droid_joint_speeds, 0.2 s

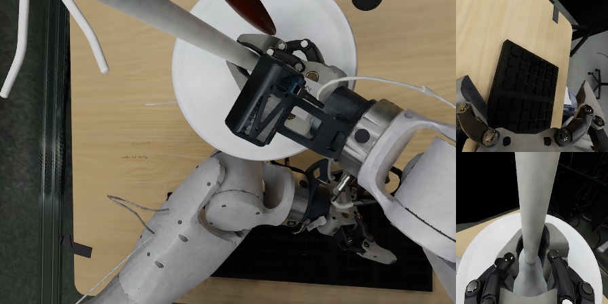R joints -60 -62 70 -102 -38 -28 43, 536 -48 343, 55 82 -12, 83 -55 5, 18. L joints 61 -97 -45 -61 31 -32 -62, 331 -184 54, -23 -80 -55, -77 -20 61, 126. Camera 442 -215 877, -1 32 -95, -1 -95 -32

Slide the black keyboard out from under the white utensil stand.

[0.00, 0.00, 0.00, 0.00, 0.00, 0.00, 0.00, 1.00, 0.03, 0.01, 0.03, -0.08, 0.02, 0.01, -0.01, 0.00]
